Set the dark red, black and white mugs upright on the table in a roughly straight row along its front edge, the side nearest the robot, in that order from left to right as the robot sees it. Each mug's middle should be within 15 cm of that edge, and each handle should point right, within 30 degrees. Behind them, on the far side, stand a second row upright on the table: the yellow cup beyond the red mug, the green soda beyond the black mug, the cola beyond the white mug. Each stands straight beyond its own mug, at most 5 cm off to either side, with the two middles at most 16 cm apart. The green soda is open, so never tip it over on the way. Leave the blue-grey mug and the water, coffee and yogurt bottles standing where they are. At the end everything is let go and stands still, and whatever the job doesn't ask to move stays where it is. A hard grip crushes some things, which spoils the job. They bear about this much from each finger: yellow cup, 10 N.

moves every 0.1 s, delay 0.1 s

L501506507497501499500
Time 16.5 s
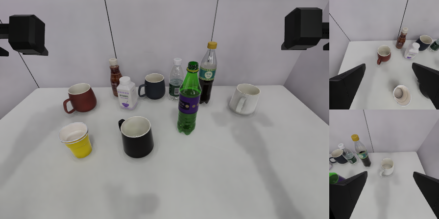C539 R575529338502563578600500497086 L422533341501567574600499500086

L502512514494501499500
L504523524489502498460
L505529532487503497460
L506535539485504497470
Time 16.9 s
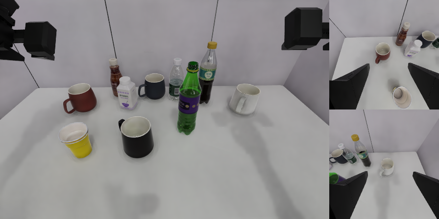C539 R575529338502563578600500497086 L423541349504576564600496498049

L507538542484504497491
L507539543484504497508
L506540542485505497500
L507538540486505497500
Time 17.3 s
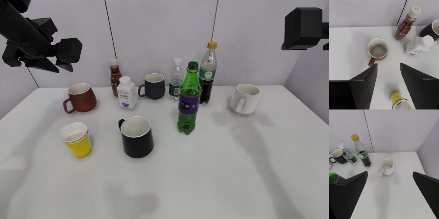C539 R575529338502563578600500497086 L426558366511588545599491494040

L506537538487504498500
L505531527491503499500
L504526517494502499500
L502514507
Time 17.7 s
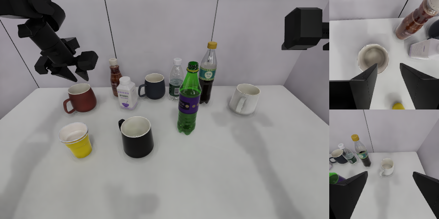C539 R575529338502563578600500497086 L428571377515594532599487491040

L501504502
L500499500
hold
hold
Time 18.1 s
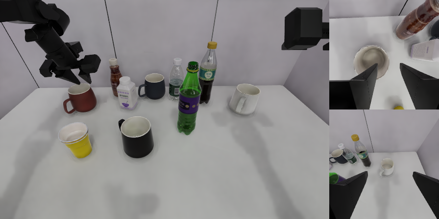C539 R575529338502563578600500497086 L428573378515594531599487491040

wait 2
L501508502
L503518504
L505525504
L505526505
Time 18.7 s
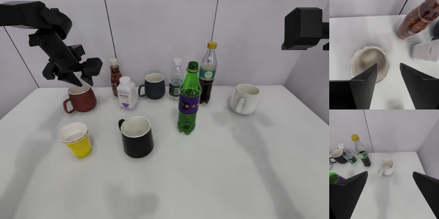C539 R575529338502563578600500497086 L429578379516594531599487490040

L503521504500500500490
L502516503500500500490
L501508501500500500469
L500503500500500500473
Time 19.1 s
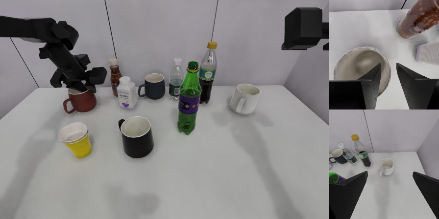C539 R575529338502563578600500497086 L430585380516594531599487490017

L500501500500500500483
hold
hold
hold
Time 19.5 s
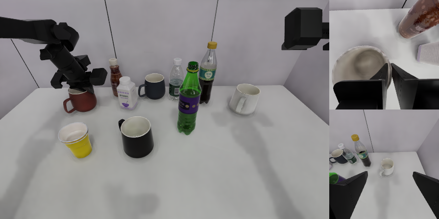C539 R575529338502563578600500497086 L430585380516594531599487490004

L500493500
L500486500
L500477500
L500472500
L500481500
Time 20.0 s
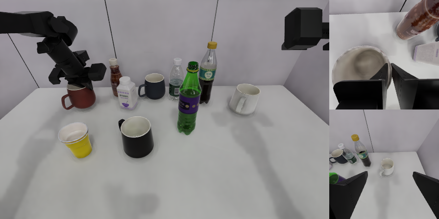C539 R575529338502563578600500497086 L430578380516594531599487490004

L500493500
hold
hold
hold
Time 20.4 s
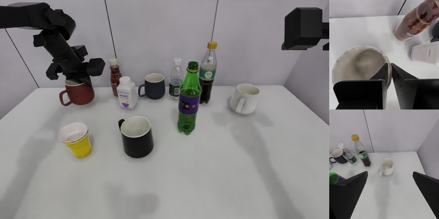C539 R575529338502563578600500497086 L430576380516594531599487490004

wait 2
L497498493501495500497
L494496486501490500497
L488498473501481500497
L486500463500475499497
L484502455500470499497
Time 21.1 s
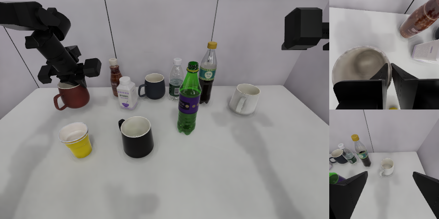C539 R575529338502563578600500497086 L427575370508593535598487513004

L483502452500468499497
L481502450500467499497
L482502450500467498497
L483503449499466499497
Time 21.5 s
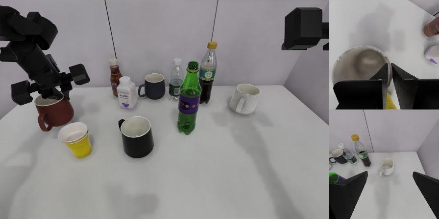C539 R575529338502563578600500497086 L420575350492593535583487555004

L483503448499466499497
L488503448499466499497
L492503448500465499497
L502504450500463499497
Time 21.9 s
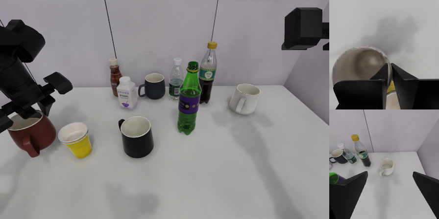C539 R575529338502563578600500497086 L415575329477594527547487587004

L510505452499462499497
L520504456499461499497
L525504458500461498497
L527504465500464498497
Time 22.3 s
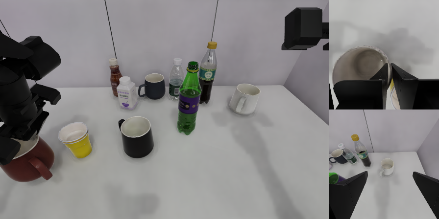C539 R575529338502563578600500497086 L422576311467594511496487599004

L526504469499466499497
L521505478499475500497
L515506484499483500497
L507504493499493500497
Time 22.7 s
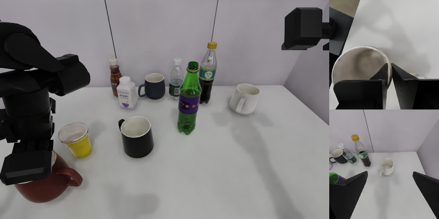C539 R575529338502563578600500497086 L430577302465594499460486591004

L502502497
hold
hold
hold
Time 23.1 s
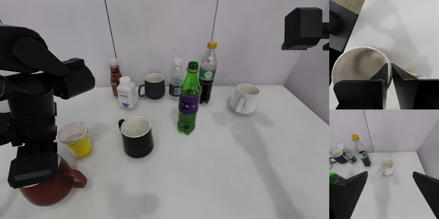C539 R575529338502563578600500497086 L431578302465594498458486590004

L499507499
L499514499499499500497
L500514499
L501511500
L500508500
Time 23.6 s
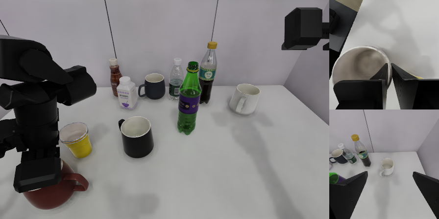C539 R575529338502563578600500497086 L431582301465594497458487590004

L500506500
L500504500
L500502499
L500501499499500500537
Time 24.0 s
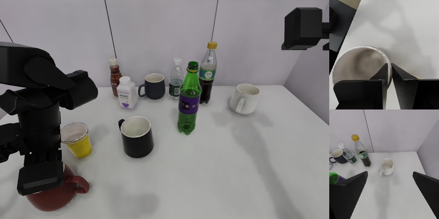C539 R575529338502563578600500497086 L431584301465594497458487590004

L500500500499500500537
L500500500500500500529
L500501500500500500508
hold
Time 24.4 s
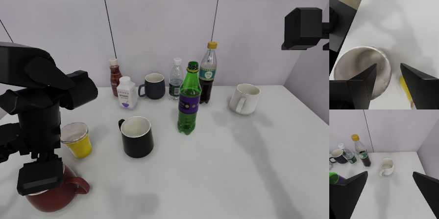C539 R575529338502563578600500497086 L431584301465594496458488590041

hold
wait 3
L504489500
L507479500499500498500
L513473502498502496500
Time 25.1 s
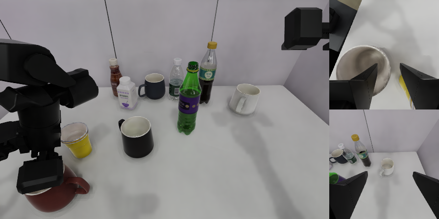C539 R575529338502563578600500497086 L432580302466594496458488590040

L518471504497504494500
L530474509497505491500
L540479514497506489500
L551486519497506488500
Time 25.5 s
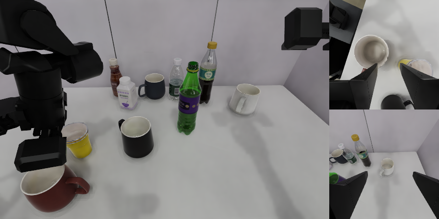C539 R575529338502563578600500497086 L443570305476597494462496593040

L557492523498506488500
L561496524499506488500
L561499524499506488500
L555500522499505489500
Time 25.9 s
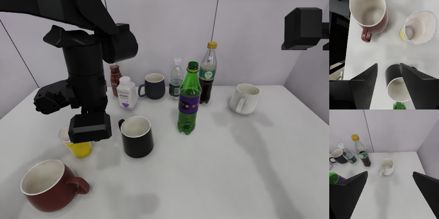C539 R575529338502563578600500497086 L467569315492599493471504596040

L549501519499504491500
L533507513500502494500
L520512507500502497500
L508509502
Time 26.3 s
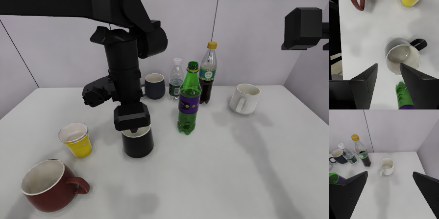C539 R575529338502563578600500497086 L481572321501600493475507597040

L503503500
hold
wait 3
L500509497
L500517494
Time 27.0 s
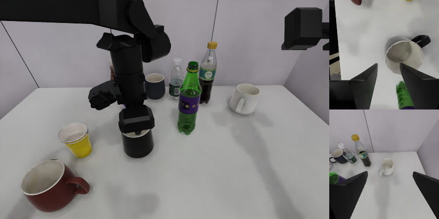C539 R575529338502563578600500497086 L482573320501600493476507597040

L500524495
L501525497500499499500
L500521498500499499490
L501516499500500499490
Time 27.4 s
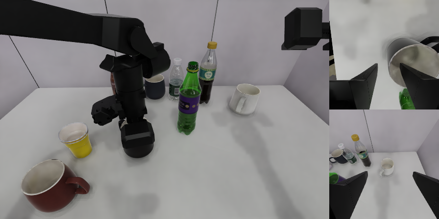C539 R575529338502563578600500497086 L482583319501600493475508597031

L501507500500500500469
L500502500501500500473
L500500501501500500483
hold
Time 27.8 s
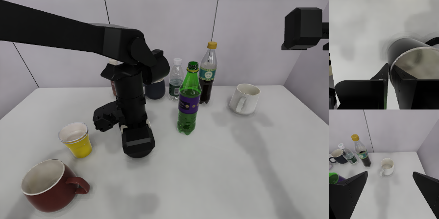C539 R575529338502563578600500497086 L482585318502600493475508597002

hold
hold
L500493501
L500487500
L499479500
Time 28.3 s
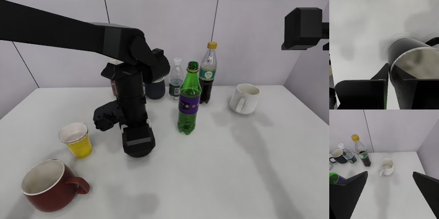C539 R575529338502563578600500497086 L482583319502600493475507597002

L499474499
L499482500
L500494500
hold
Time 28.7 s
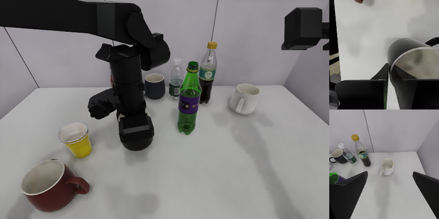C539 R575529338502563578600500497086 L482576318502600493475508597002

hold
hold
L500498498500508499499
L500497496500516500499
L499498492501530500499
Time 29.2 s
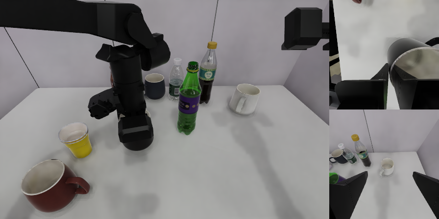C539 R575529338502563578600500497086 L482576318501600493485508599002

L499500490502540500499
L498503488501549501499
L498503488501553501499
L498502488502554501499
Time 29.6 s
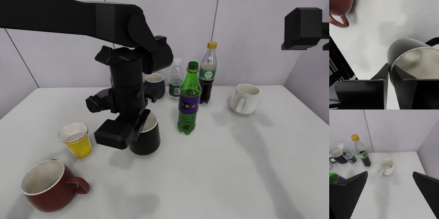C539 R575529338502563578600500497086 L481576313497600493547507588002

L498502487502555501499
L499503488502554502499
L499503488501554501499
L499504488501554501499
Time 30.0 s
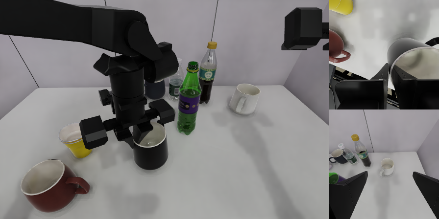C539 R575529338502563578600500497086 L481577308494600498595507532002

L499504488501554501499
L499504488501551501499
L500504489501547501499
L500506492501535501499
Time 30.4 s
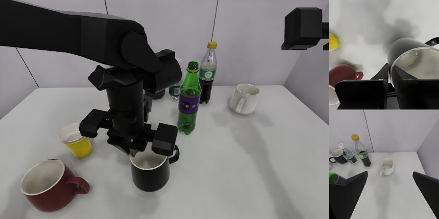C539 R575529338502563578600500497086 L481579304494600502592506462002

L500507495501524500499
L500509497500513500499
L500510499500509500499
L500508499500504500499
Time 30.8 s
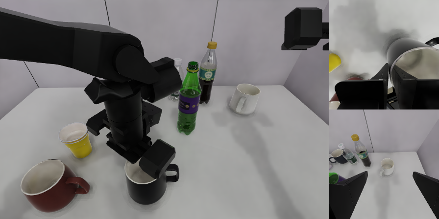C539 R575529338502563578600500497086 L481582302495600504580506440002

L500507499
L500504500
L500504500
L500502500500500500539
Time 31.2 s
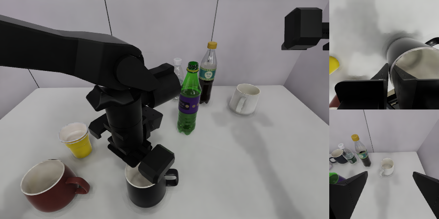C539 R575529338502563578600500497086 L481584302495600504579506439002

L500500499500501500539
L500500500500500500531
L500501500500500501509
hold
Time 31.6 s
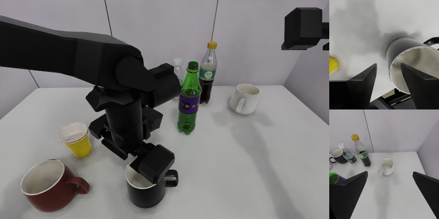C539 R575529338502563578600500497086 L481584302495600504579507439042

hold
hold
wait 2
R499507507496500500500 L499490499500499499500
R498514514493499501500 L498478499501499498500
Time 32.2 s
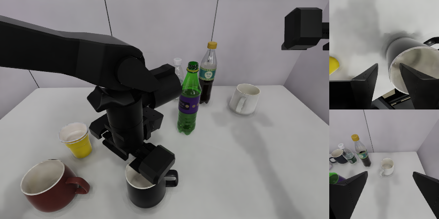C539 R575529339502564577600500497086 L481583302495600505579507439039

R496526525488498502460 L494472500504498494500
R495534532485498502460 L490472502505496492500
R492540538483497502468 L477473507509494490500
R493543541482497502489 L465473511512492489500
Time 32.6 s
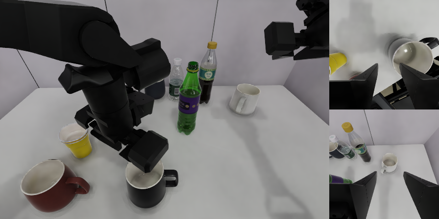C539 R573542351498578563600502500032 L476572303504599511583503444039

R493545542482496502507 L454474515515490489500
R492545541483496502500 L449475518516489489500
R493544539484496501500 L449476518517489490500
R493541538485496501500 L453477516517490492500
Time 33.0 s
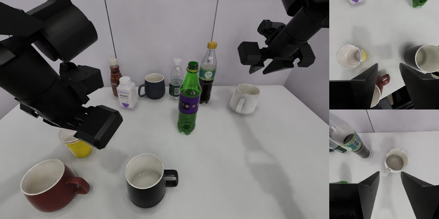C539 R571561367493590542600506503040 L456561310515593534591501458039

R495535527489497501500 L465483511513493494500
R496529517493499500500 L474488508510495496500
R498516507497500500500 L488494504505498497500
R499504503 L496498501
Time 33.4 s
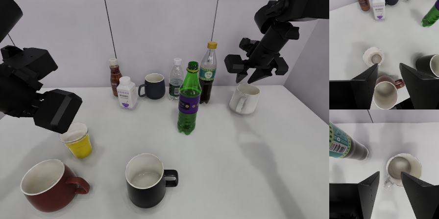C539 R569573375491595531600507506040 L445556314518586549594500465039

hold
hold
hold
hold
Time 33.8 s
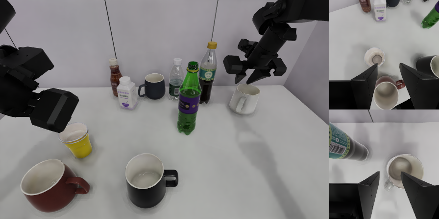C539 R569572375491595531600507506040 L445556313519585548594499465039

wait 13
R499509501
R498517503
R497523505
R497525506
R498520504500499500490
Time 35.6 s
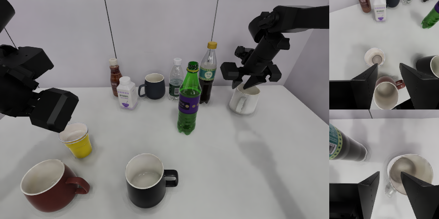C539 R568581377491595531600508506040 L445556313519585548594499465039

R499515503500499500490
R499507502500500500469
R501501501500500500471
R500500500500500500483
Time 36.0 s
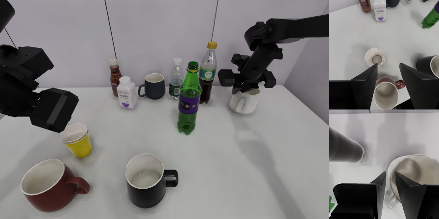C539 R567585377491595531600508506004 L445556313519585548594499465039

hold
hold
hold
R500492500
R500486500
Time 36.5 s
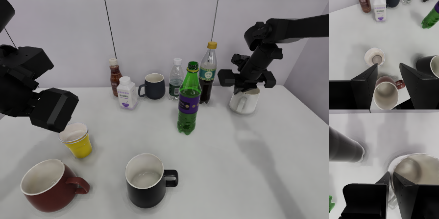C539 R567584377491595530600508506004 L445556313519585548594499465039

R500477500
R500471501
R500481501
R500492500
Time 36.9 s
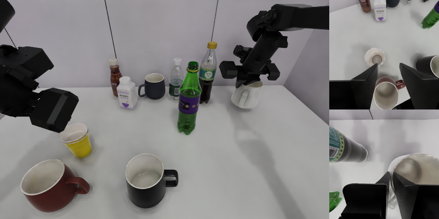C539 R567576377491595530600508506004 L445556313519585548594499465039

hold
hold
R500498502
hold
hold
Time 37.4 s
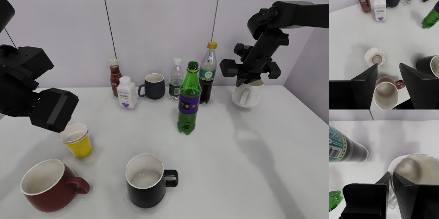C539 R567576377491595530600508506004 L445556313519585548594499465039

hold
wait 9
R498499492501495499496
R496499485501490499496
R492500473500480499496
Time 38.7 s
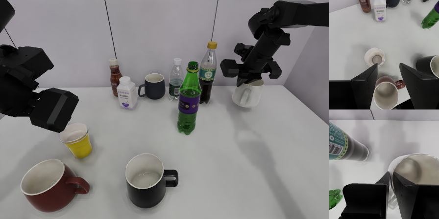C539 R567575375490595531599507512004 L445556313519585548594499465039

R490502464500473499496
R488503455500468499496
R487504451500466499496
R487505449499465499496
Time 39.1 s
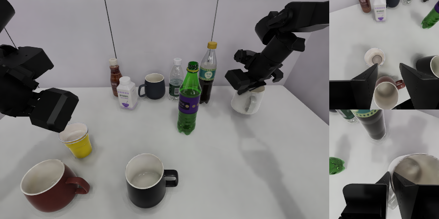C539 R562575358478595524586507551004 L445556313519585548594499465039

R486505449499464499496
R486505449500465499496
R485505449500465499496
R486504449500465499496
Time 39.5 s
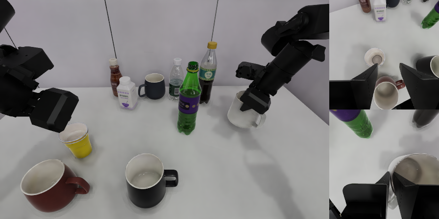C539 R557576338469595511551507586004 L445556313519585548594499465039

R487505448499465499496
R487506448499465499496
R487506448499465499496
R488506448499465499496
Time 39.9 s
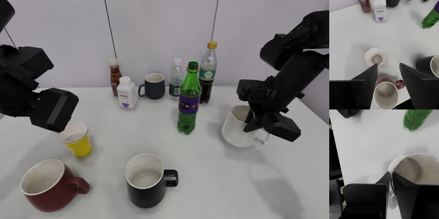C539 R551578317468595494505508600004 L445556313519585548594499465039

R488505449500464499496
R489505452500466499496
R490505455500469500496
R492507465499476500496
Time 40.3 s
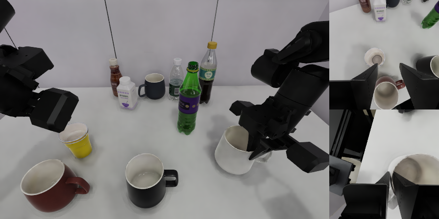C539 R546579298475595480458507590004 L445556313519585548594499465039

R494509473499482500496
R497509484500489500496
R498510491500493500496
R499508496
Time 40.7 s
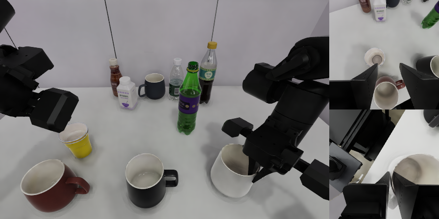C539 R545582290478594476443508582004 L445556313519585548594499465039

R500507498
R500505499
R500503499
R500502500499500499536
